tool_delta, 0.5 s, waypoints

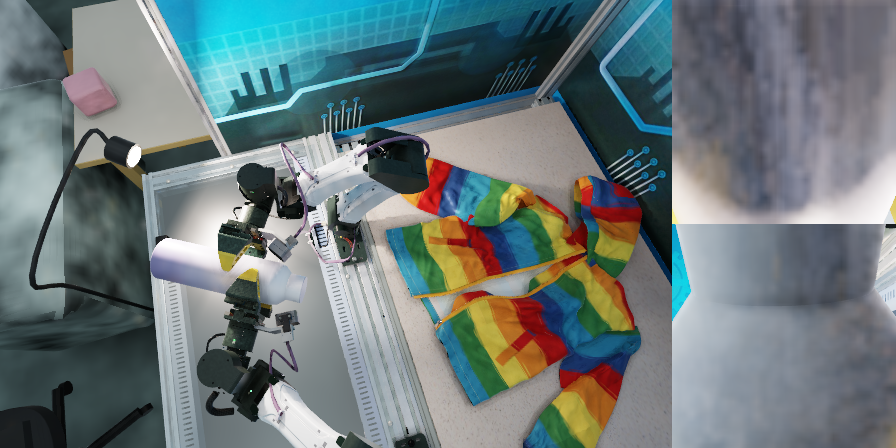R -154 710 154, 22 1 98, 3 100 -2, 84. L -202 707 171, -24 0 -97, 0 -100 0, 93. Camera 922, 0 93 36, 100 0 0

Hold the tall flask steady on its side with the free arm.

R514496464500500502459 L503500492500500500500
